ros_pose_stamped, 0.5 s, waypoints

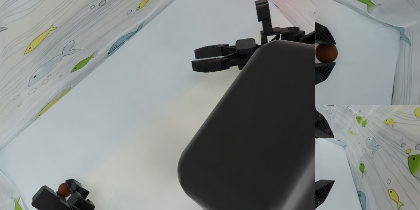R 247 -193 195, 69 68 -26, 25 -56 -79, 78. L 290 300 56, 53 3 -85, 4 -100 -1, 35. Camera 147 65 1111, 10 -11 -99, -75 -66 0
right_pose: {position: {x: 0.2472, y: -0.1927, z: 0.1951}, orientation: {x: -0.790, y: 0.071, z: -0.392, w: 0.466}}
right_gripper: {position: 0.0784}
left_pose: {position: {x: 0.2902, y: 0.2998, z: 0.0565}, orientation: {x: -0.962, y: -0.021, z: -0.274, w: 0.009}}
left_gripper: {position: 0.0346}

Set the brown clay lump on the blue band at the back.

right_pose: {position: {x: 0.2474, y: -0.1927, z: 0.1951}, orientation: {x: -0.790, y: 0.072, z: -0.392, w: 0.465}}
right_gripper: {position: 0.0779}
left_pose: {position: {x: 0.3112, y: 0.1627, z: 0.1013}, orientation: {x: -0.956, y: 0.098, z: -0.274, w: -0.029}}
left_gripper: {position: 0.0274}
